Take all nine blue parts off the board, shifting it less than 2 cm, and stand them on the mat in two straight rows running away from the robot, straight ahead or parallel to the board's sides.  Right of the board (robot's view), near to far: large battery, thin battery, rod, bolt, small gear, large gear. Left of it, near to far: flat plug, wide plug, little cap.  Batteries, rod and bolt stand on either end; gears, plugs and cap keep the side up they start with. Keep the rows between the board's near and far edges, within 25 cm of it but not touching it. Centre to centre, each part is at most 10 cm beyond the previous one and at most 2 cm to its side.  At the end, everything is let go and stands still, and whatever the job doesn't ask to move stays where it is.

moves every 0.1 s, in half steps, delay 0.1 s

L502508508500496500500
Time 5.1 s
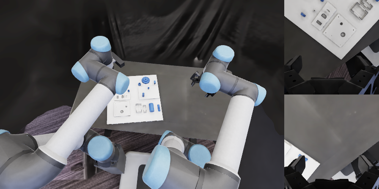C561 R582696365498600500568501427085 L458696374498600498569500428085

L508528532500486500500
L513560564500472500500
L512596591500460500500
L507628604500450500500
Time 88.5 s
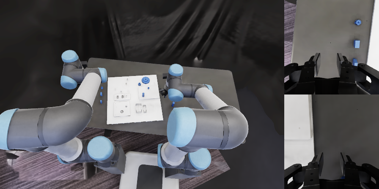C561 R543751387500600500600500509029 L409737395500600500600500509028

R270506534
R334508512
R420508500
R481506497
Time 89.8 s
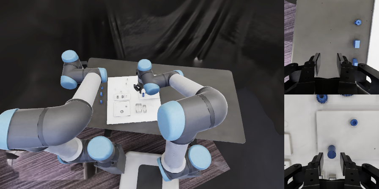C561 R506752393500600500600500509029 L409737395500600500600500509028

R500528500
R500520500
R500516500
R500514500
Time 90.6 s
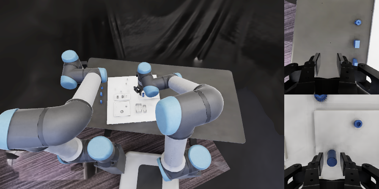C561 R506758394500600500600500509029 L409737395500600500600500509028

hold
hold
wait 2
R500500500500500500471
R500498500500500500471
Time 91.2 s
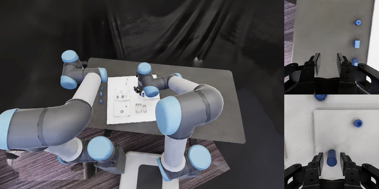C561 R506759393500600500600500509028 L409737395500600500600500509028

R500498500500500500474
R500500500500500500485
R500490500500500500485
R500480500500500500485
R500472500
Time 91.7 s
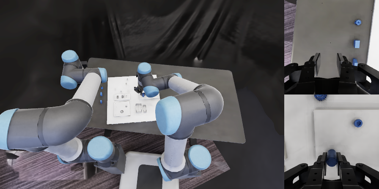C561 R506758393500600500600500509015 L409737395500600500600500509028

R499470502
R499468502
R499466502
R499474502
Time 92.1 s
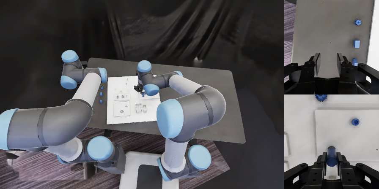C561 R506754393500600499600500509015 L409737395500600500600500509028

R498484504
R498492504
R500494504
R498494504
R498494504
R499496502
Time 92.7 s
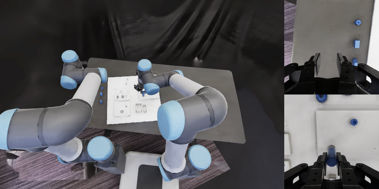C561 R506752393500600499600500509015 L409737395500600500600500509028

hold
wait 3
R525498504
R590500510
R670502510
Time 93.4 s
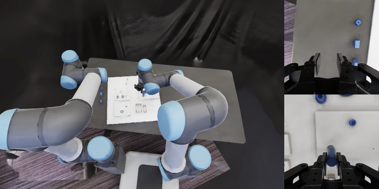C561 R508751394500600500600500509015 L409737395500600500600500509028

R724506499
R733508479
R699510465
R633508465
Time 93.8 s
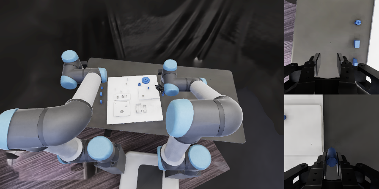C561 R545752393500600500600500509015 L409737395500600500600500509028

R561506481
R515502492
hold
hold
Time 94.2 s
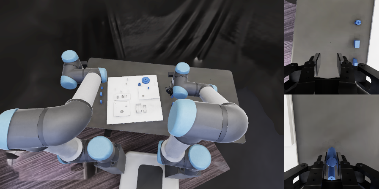C561 R558753390500600500600500509015 L409737395500600500600500509028

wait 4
R500512500
R500522500
R500530500
R500528500
R500522500
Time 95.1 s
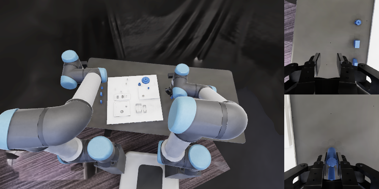C561 R558756390500600500600500509015 L409737395500600500600500509028

R500518500
R501516498
R501514498
R501512498
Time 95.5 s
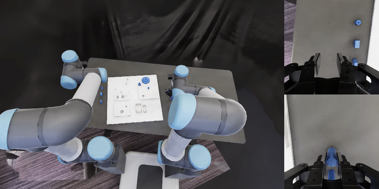C561 R558759390500600500600500509015 L409737395500600500600500509028

R500508500
R498506499
hold
hold
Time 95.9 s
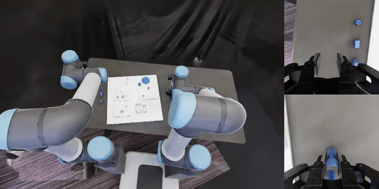C561 R558760390500600500600500509015 L409737395500600500600500509028

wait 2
R500500500500500500515
R500500500500500500515
R500490500500500500515
R500482500500500500506
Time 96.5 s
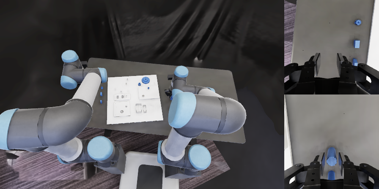C561 R558760389500600500600500509027 L409737395500600500600500509028

R500472500
R499472502
R501470503
R501470503
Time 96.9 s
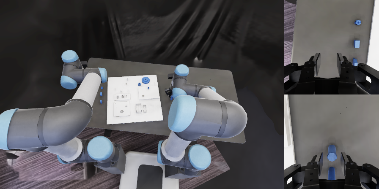C561 R557756389500600499600500509030 L409737395500600500600500509028

R501476503
R501486503
R500494504
R501494503
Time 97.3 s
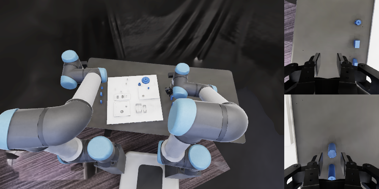C561 R557754389500600499600500509030 L409737395500600500600500509028

R501494503
R501496503
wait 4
R480498516
R426500553
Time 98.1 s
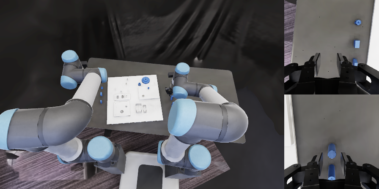C561 R557753390500600500600500509030 L409737395500600500600500509028

R353504591
R294514602
R281522584
R333522548
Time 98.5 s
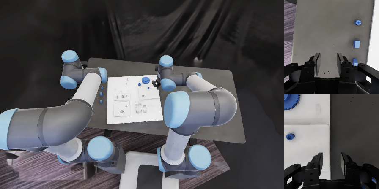C561 R531754405500600500600500509030 L409737395500600500600500509028

R415516518
R478508502
R499504497
R499504497
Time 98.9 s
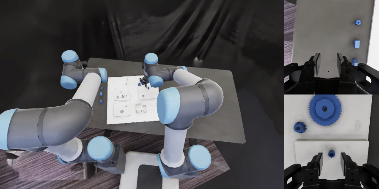C561 R515756409500600500600500509030 L409737395500600500600500509028

R499504497
R501504498
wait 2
R498510499
R498518499
R498524499
R501524498
R501522498
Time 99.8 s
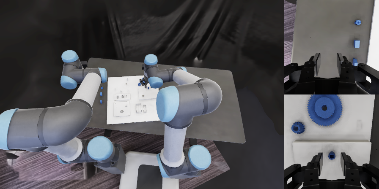C561 R515759409500600500600500509030 L409737395500600500600500509028

R501520498
R500514500
R500510500
R500504500
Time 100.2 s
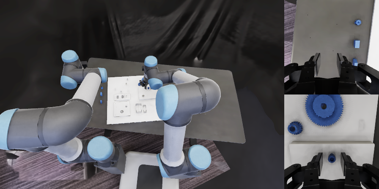C561 R515762409500600500600500509030 L409737395500600500600500509028

hold
hold
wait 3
R500500500500500500470
R500500500500500500470
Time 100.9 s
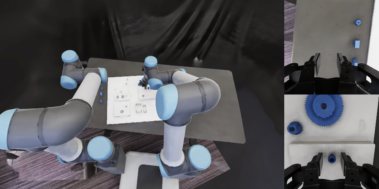C561 R515762409500600500600500509029 L409737395500600500600500509028

R500500500500500500472
R500500500500500500488
R500490500500500500488
R500480500500500500488
R500472500
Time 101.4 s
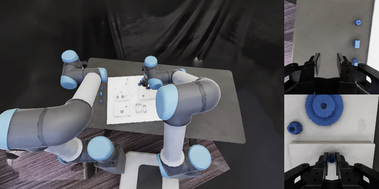C561 R515761409500600500600500509012 L409737395500600500600500509028

R499470502
R499468502
R499466502
R499474502
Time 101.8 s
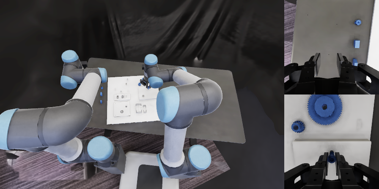C561 R515757408500600499600500509012 L409737395500600500600500509028

R500484504
R500492504
R498492504
R498492504
R498492504
R499494502
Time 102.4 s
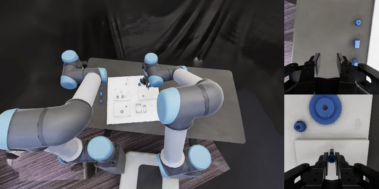C561 R515755408500600499600500509012 L409737395500600500600500509028

hold
hold
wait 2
R527500501
R591502500
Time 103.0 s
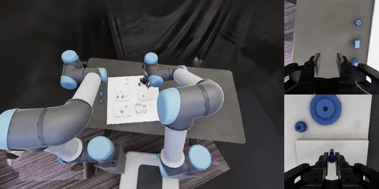C561 R515755409500600500600500509012 L409737395500600500600500509028

R667506491
R711508476
R698508462
R639506466
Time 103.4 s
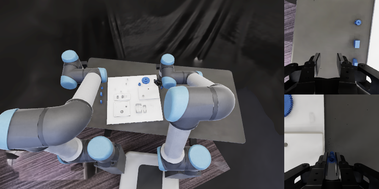C561 R544756406500600500600500509012 L409737395500600500600500509028

R565504481
R519504494
hold
hold
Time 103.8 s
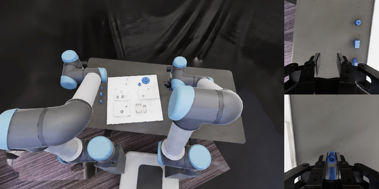C561 R556756403500600500600500509012 L409737395500600500600500509028

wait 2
R501512498
R500520500
R500520500
R500520500
R501520498
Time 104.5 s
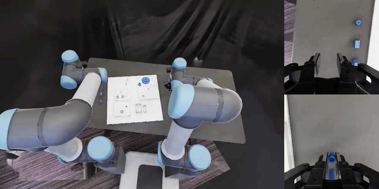C561 R556758403500600500600500509012 L409737395500600500600500509028

R501522498
R499520497
R499520497
R499516497
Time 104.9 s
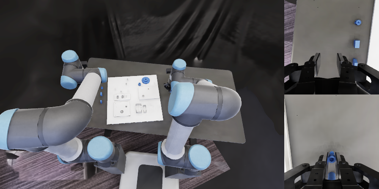C561 R556761403500600500600500509012 L409737395500600500600500509028

R501512498
R501510498
R499508497
R499506497
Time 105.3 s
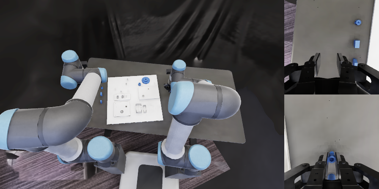C561 R556763403500600500600500509012 L409737395500600500600500509028

R499506497
R499506497
R499504497
R500502500
R500502500500500500515
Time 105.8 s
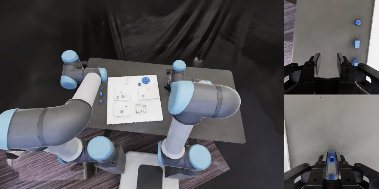C561 R556763403500600500600500509012 L409737395500600500600500509028

R500500500500500500515
R500488500500500500515
R500476500500500500506
R501466503
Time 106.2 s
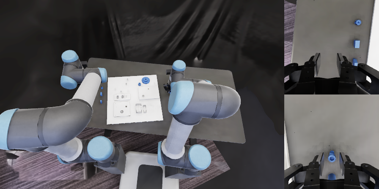C561 R556763403500600499600500509026 L409737395500600500600500509028

R501464503
R500474504
R501486503
R500494504
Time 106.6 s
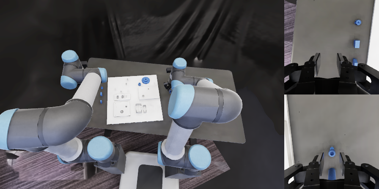C561 R556758403500600499600500509027 L409737395500600500600500509028

R501494503
R501494503
R501496503
hold
hold
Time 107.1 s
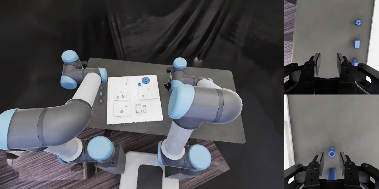C561 R556758403500600500600500509027 L409737395500600500600500509028

R489498508500502500500
R462496525500506500500
R418496546500512500500
R372496563500518500500
R337500566500522500500
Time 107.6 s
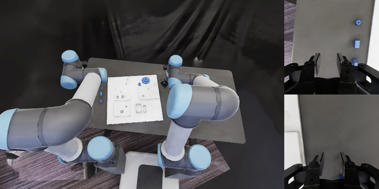C561 R547757408500600500600500504027 L409737395500600500600500509028

R315502559500524500500
R310506544498524499500
R318508528498522499500
R349510513498518499500
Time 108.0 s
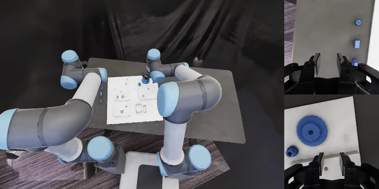C561 R515756419500600501599500489027 L409737395500600500600500509028

R400510505500512500500
R455508498
R488508498
R497506496
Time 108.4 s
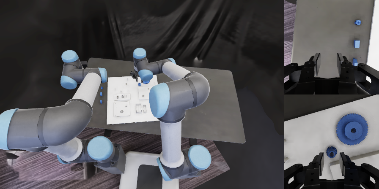C561 R499757420500600501598500482027 L409737395500600500600500509028

R498506499
R498504499
R498504499
R499504497
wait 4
R500508500
R500516500
R501522498
R501524498
